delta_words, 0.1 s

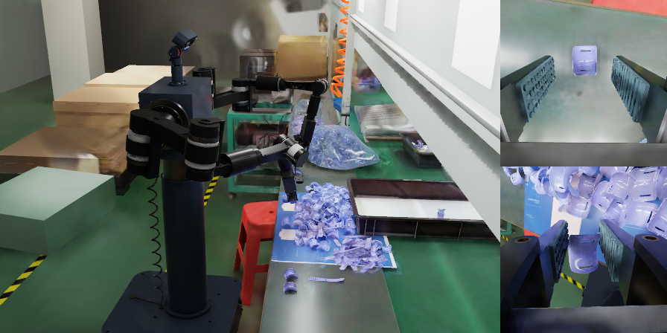R 155 762 1767, 17 78 60, 11 59 -80, 29. L 222 794 2233, -20 98 -1, -3 0 100, 52. Base. Camera 856, 0 34 94, 100 0 0

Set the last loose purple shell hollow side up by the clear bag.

R up 6 tipaway 7 cw 2 tipleft 4 close 10 L open 1
